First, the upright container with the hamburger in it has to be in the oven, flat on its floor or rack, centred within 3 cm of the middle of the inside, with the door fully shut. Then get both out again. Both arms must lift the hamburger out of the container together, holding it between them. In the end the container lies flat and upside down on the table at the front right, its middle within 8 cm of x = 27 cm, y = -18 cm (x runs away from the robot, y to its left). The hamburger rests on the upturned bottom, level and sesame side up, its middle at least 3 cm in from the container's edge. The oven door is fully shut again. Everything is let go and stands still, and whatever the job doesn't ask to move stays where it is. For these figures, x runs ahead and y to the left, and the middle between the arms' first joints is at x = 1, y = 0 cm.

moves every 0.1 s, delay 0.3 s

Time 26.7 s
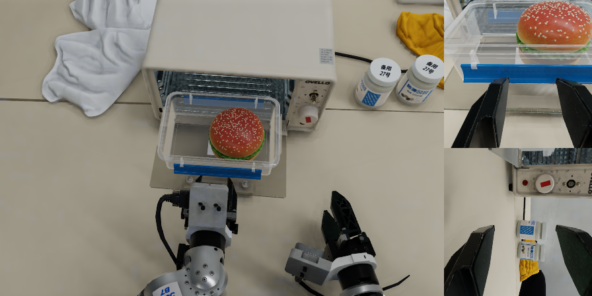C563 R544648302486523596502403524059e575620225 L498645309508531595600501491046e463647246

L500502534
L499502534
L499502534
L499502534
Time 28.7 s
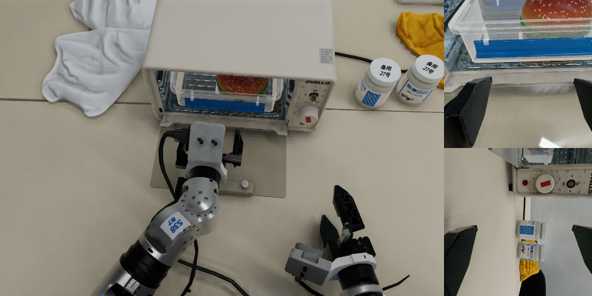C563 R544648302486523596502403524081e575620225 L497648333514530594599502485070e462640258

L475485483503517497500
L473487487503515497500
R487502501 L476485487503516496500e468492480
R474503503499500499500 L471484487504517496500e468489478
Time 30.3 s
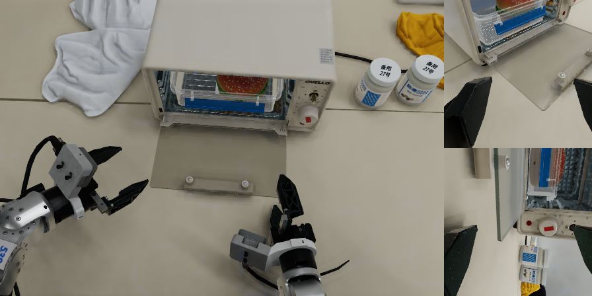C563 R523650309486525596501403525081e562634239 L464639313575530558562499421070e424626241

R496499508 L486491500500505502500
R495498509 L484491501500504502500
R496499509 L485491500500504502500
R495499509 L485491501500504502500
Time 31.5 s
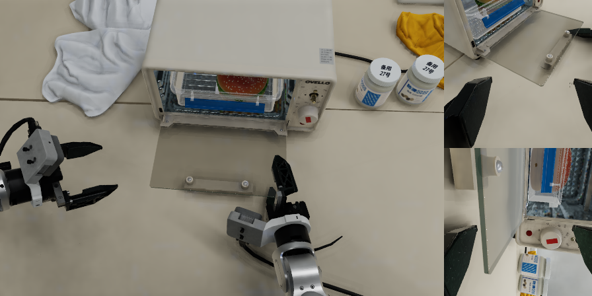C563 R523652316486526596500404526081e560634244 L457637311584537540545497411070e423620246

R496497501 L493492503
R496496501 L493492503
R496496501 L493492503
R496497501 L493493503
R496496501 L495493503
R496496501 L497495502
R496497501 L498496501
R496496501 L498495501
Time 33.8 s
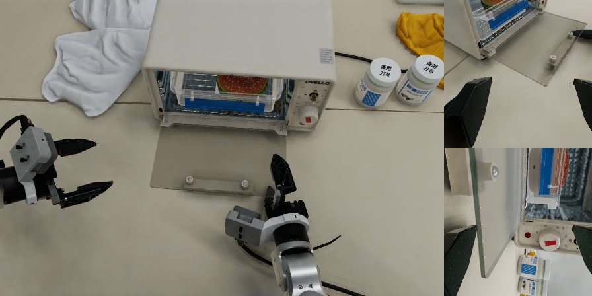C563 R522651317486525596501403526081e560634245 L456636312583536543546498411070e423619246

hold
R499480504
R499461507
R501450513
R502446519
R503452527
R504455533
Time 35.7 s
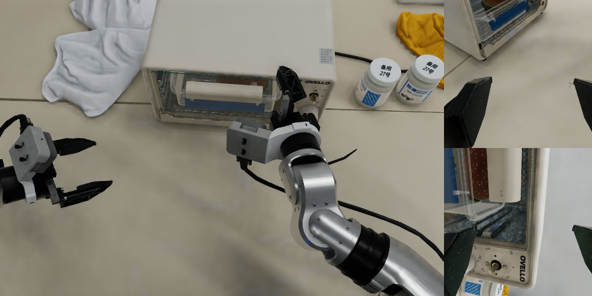C563 R522622336485526595501404527082e558620262 L455636312583536543546498411070e423619246

R488502495503499500500
R489502497503499500500
R492501498503499500500
R492501498
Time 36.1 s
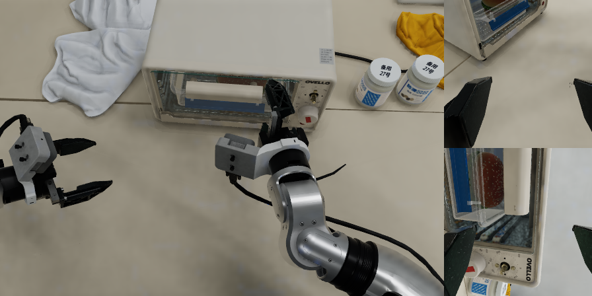C563 R517624332483525595501403525082e557621262 L455636312583536543546498411070e423619246

R493501498502499500500
R493501498
R493500499503499500500
R495499499
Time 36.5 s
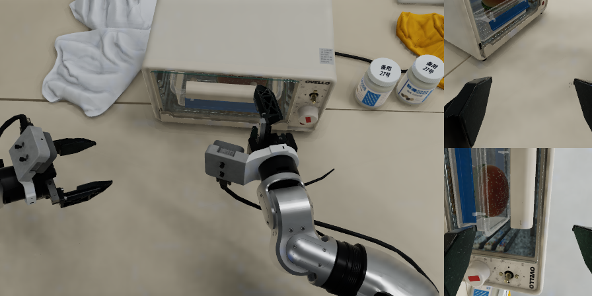C563 R513625331481523596501403523082e555623262 L455636312583536543546498411070e423619246

hold
hold
hold
R499500508503501499471
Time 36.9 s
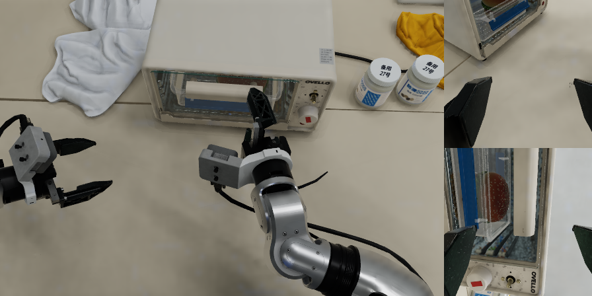C563 R512626331480521596501402522082e554624262 L455636312583536543546498411070e423619246

R498502515505501499471
R497503519505500499485
R498501518505500500500
R499499516504500501500
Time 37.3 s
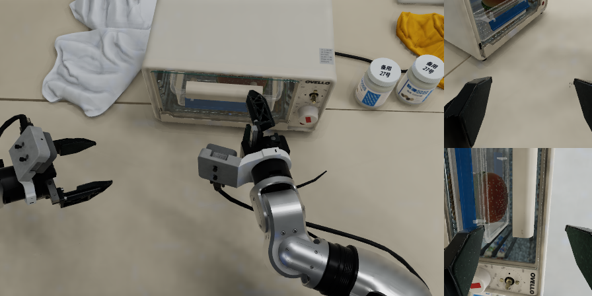C563 R511626332481519596500402520062e553624262 L455636312583536543546498411070e423619246

R500498510
R500498508
R499497508502500501500
R498497509503500501500
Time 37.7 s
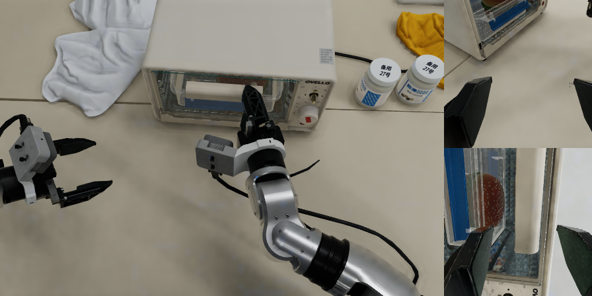C563 R511628337481515597499401515054e550625263 L455636312583536543546498411070e423619246

R498498510
R499498510503500500500
R500498507
R500497504
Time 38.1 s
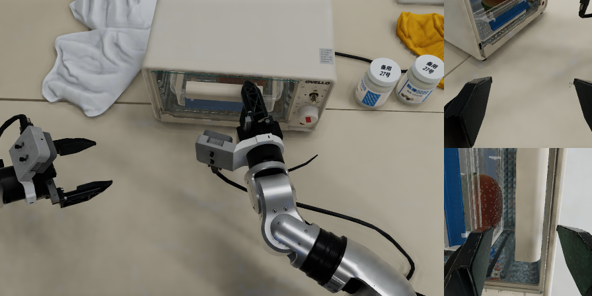C563 R510628340481513597499401513054e549625264 L455636312583536543546498411070e423619246

R499496502
R499496501
R499496501
R499496501
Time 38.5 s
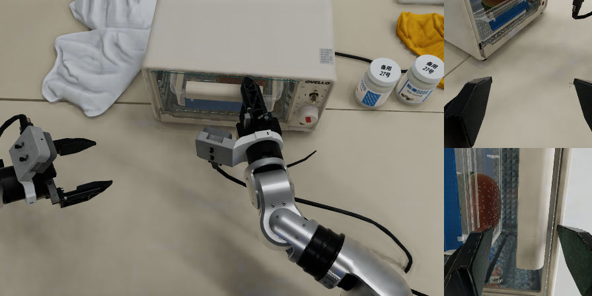C563 R510628341481511598498401511054e548625264 L455636312583536543546498411070e423619246

R499496501
R499496501
R499496501
R499497501
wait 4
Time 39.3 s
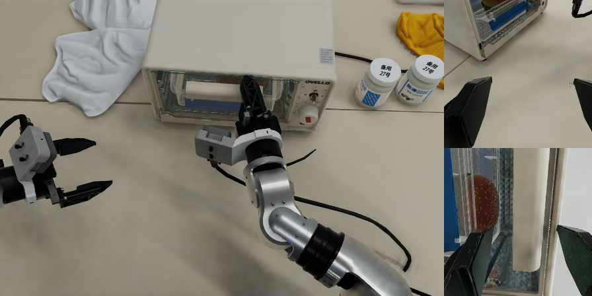C563 R510627342481511598499401511054e548625264 L455636312583536543546498411070e423619246

R501500500500501500461
R501500500500501500461
R500500500500500500476
R501500500500500500491
R500500500500500500491
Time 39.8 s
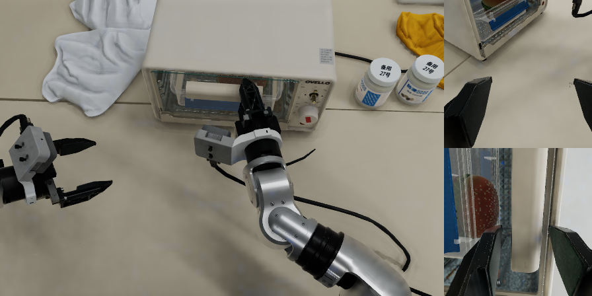C563 R510627342481511598499401511032e548625264 L455636312583536543546498411070e423619246

R501500500500500500491
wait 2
R500502489503500500490
R499505477505500500490
R498508469507500499490
R498510468508500499490
R498514468508500499490
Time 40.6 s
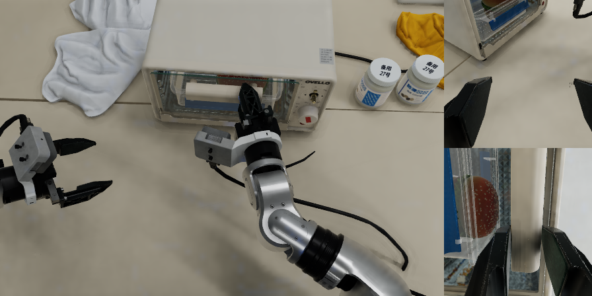C563 R510627340480508598500400509025e548626263 L455636312583536543546498411070e423619246

R497517469508500498490
R497518472507500499490
R497518476505500499490
R497517480504500499490
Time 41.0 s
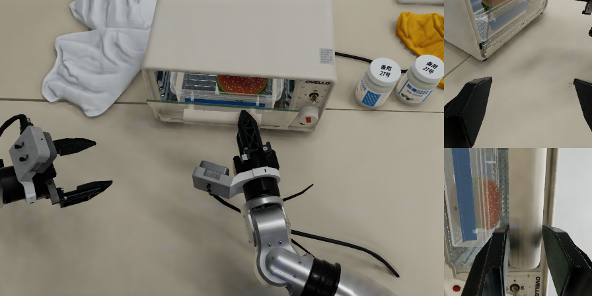C563 R509631328481497598499400497027e550632256 L455636312583536543546498411070e423619246

R497513487
R497512489502499499490
R497513489
R497514488501499499490
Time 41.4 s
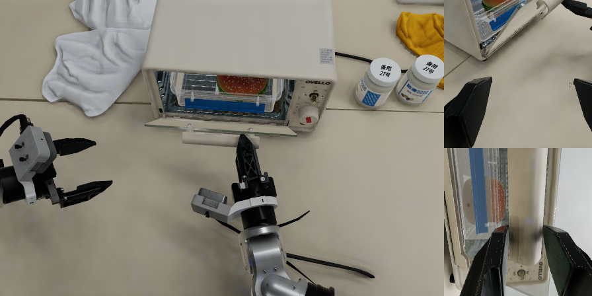C563 R509635323482491598499400491028e550636252 L455636312583536543546498411070e423619246

R497514489
R497514489500499499490
R497514489500499499490
R497515489
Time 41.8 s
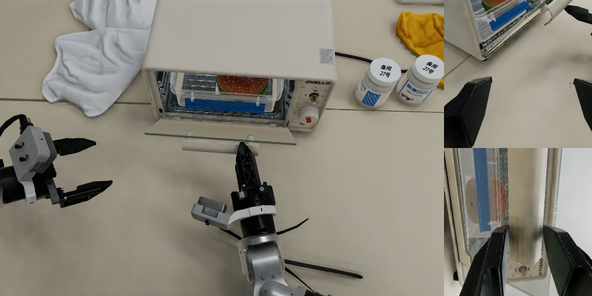C563 R509637321482488598499401487028e549638250 L455636312583536543546498411070e423619246

R497512491499499499490
R497510493
R497509494
R497509494
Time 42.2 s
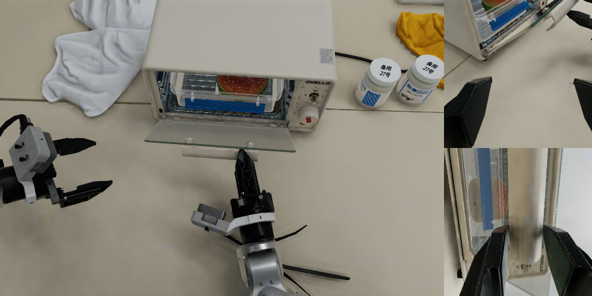C563 R509639319482485597498401485028e549639248 L455636312583536543546498411070e423619246

R497509494
R497509494
R497509494
R497509494
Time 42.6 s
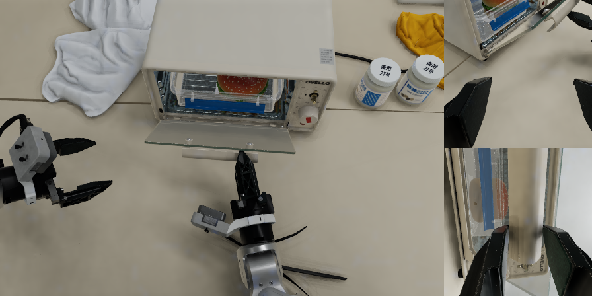C563 R509639319482485597498401484028e549639248 L455636312583536543546498411070e423619246

R497507495
R497507496
R498507496
R498507496
R497507496
R497507496
R498506496
R498506496
R497506496
R497506496
R499506488498499500540
R500506480498499500540
R501491475492498500531
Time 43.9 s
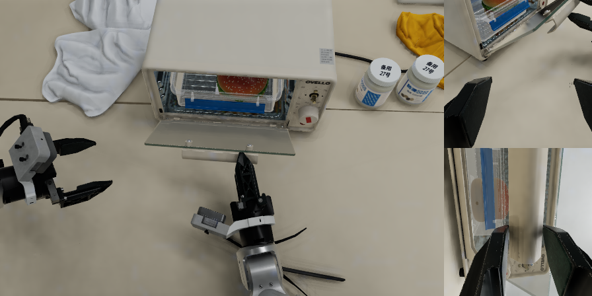C563 R508639318482485597498401484028e549639247 L455636312583536543546498411070e423619246

R501477474486498501511
R499457486482497502500
R498445498481497503500
R501446510480498503500
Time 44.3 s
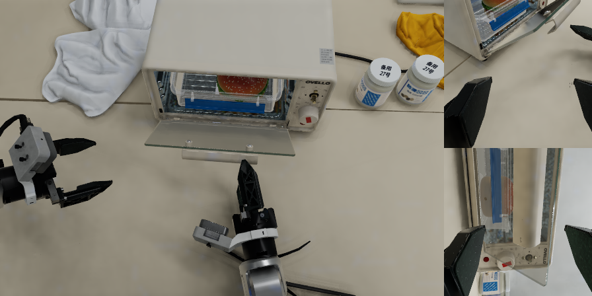C563 R510639313482493598497400492069e551638247 L455636312583536543546498411070e423619246

R503456514478498503500e500462532
R505481525480499502500e500483512
R505495535485499502500
R505505542487499501500
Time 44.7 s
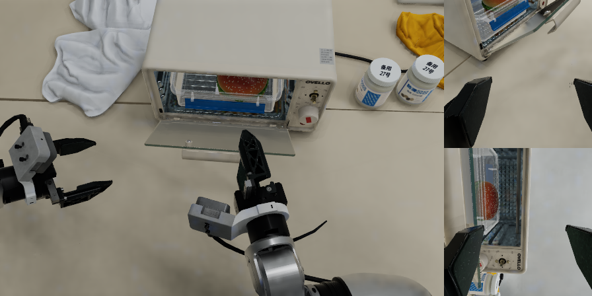C563 R509620314478513597500401513070e554625261 L455636312583536543546498411070e423619246

R503504529491499501500
R500515513495500501500
R497527500
R497526498
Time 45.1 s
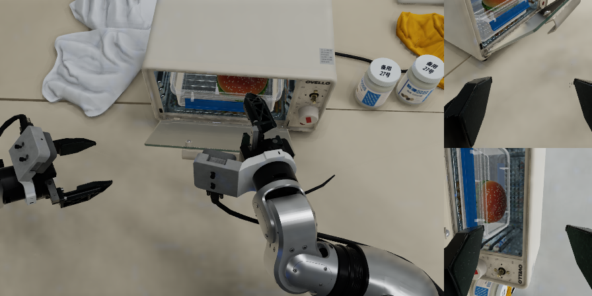C563 R510618325476531592501405532070e554622263 L455636312583536543546498411070e423619246

R496526495
R495531491
R495532490
R493530487
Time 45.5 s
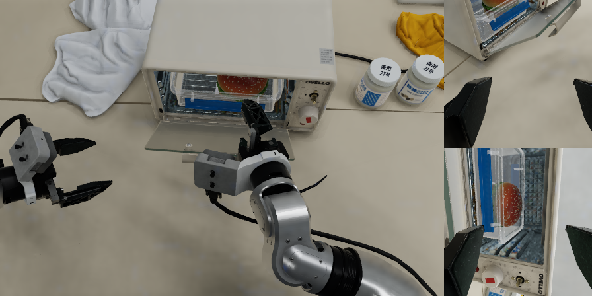C563 R509627326476533591503406535070e553626261 L455636312583536543546498411070e423619246

R491529484
R493521487
R496518492
R496519495
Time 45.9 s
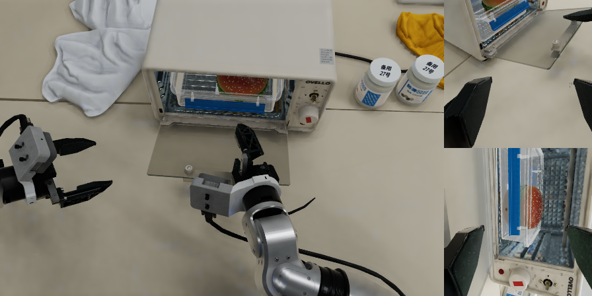C563 R506640321476534591503406535070e551632256 L455636312583536543546498411070e423619246

R497509509496493502500
R498494524492487505500
R501489523492489506500
R499494525495494505500
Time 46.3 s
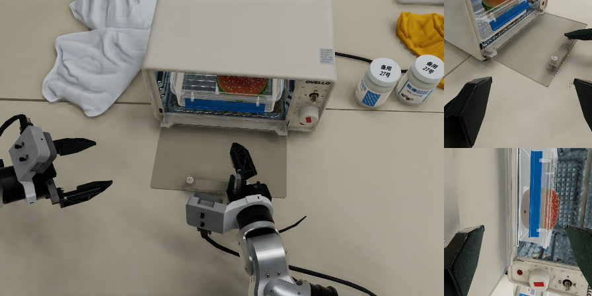C563 R505646319476534591502406535070e550635253 L455636312583536543546498411070e423619246

R498499527498497502500
R500499531
R500500519
R501500516
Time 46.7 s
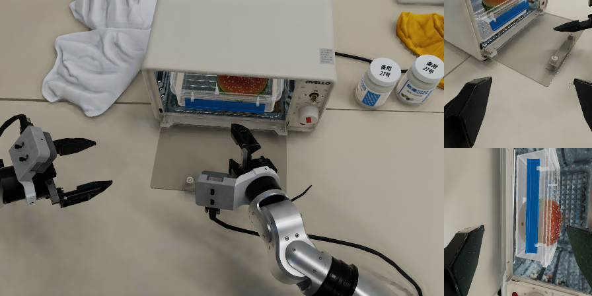C563 R505644328464538585502409542070e553631256 L455636312583536543546498411070e423619246

R500499515
R500498516
R500499514
R500498512
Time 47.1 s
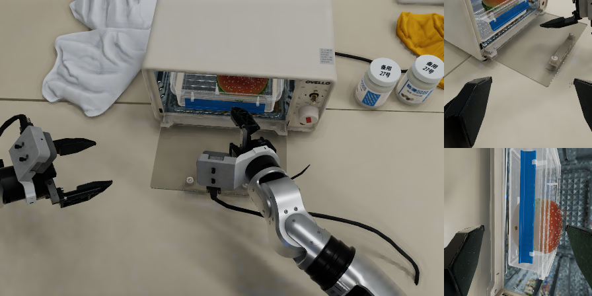C563 R505644335464539585502409542070e550629260 L455635312583536543546498411070e423619246

R500498511
R500497510
R500497510
R499497509
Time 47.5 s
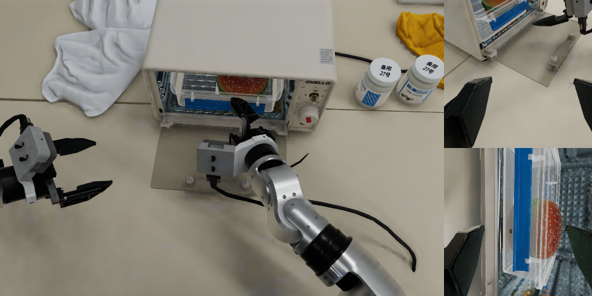C563 R505645339464539585501409542070e548627263 L455635312583536543546498411070e423619246

R499497506
R499496504
R499495502
R499495502
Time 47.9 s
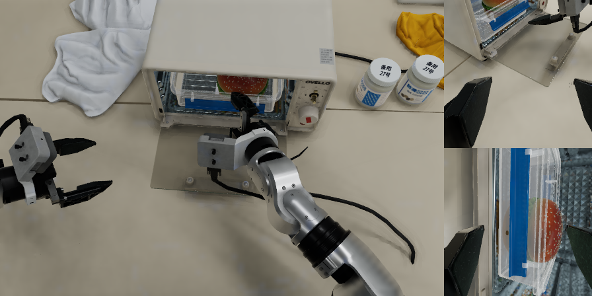C563 R505645342464539585501409542070e546626264 L455635312583536543546498411070e423619246

R499495502
R499495501
R499495501
R499495501
R499496502
R499496502
R500496502
R499496501
R499496501
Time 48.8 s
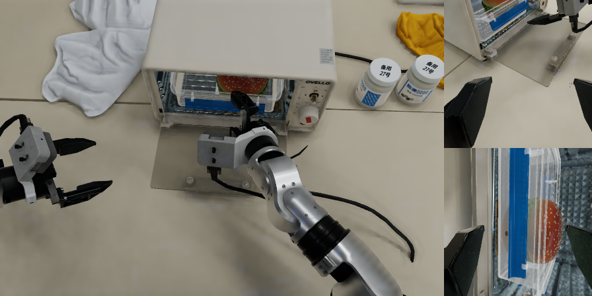C563 R505645343464539585501409542070e546626264 L455635312583536543546498411070e423619246

R499497501
R499496501
R499496501
R499497501
R499496501
R499497501
R497498507
R496499513
R496500516
R497502514
R498502511
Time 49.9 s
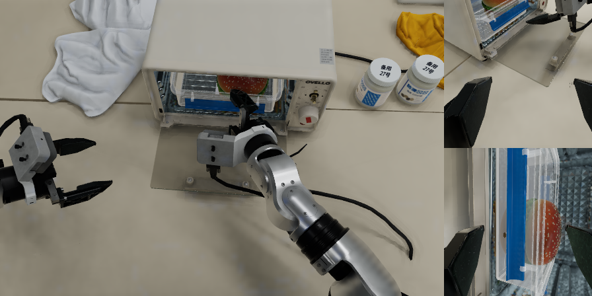C563 R505645344464539585502409542070e545626265 L455635312583536543546498411070e423619246

R499501507
R499500506
R497499507
R496499508
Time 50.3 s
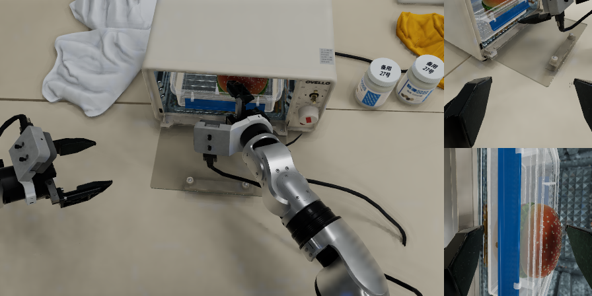C563 R504646349464539585502409542070e540623268 L455635312583536543546498411070e423619246

R497500508
R498500506
R499500503
R499498502
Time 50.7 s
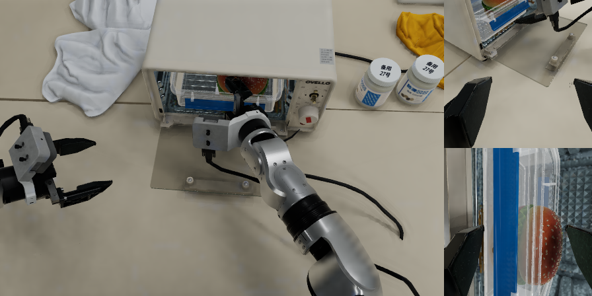C563 R503646351464539585502409542070e538622269 L455635312583536543546498411070e423619246

R498497501
R499497501
R498497501
R498497501
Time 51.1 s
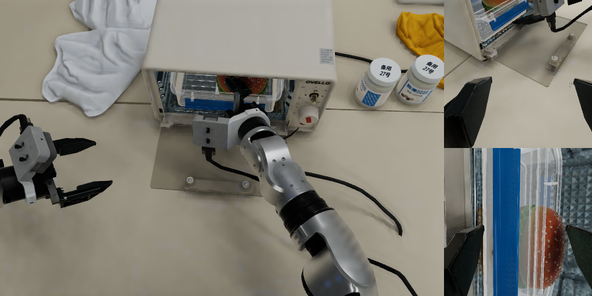C563 R503647352464539585502409542070e537621270 L455635312583536543546498411070e423619246

R498497501
R498496500
R498496501
R498496501
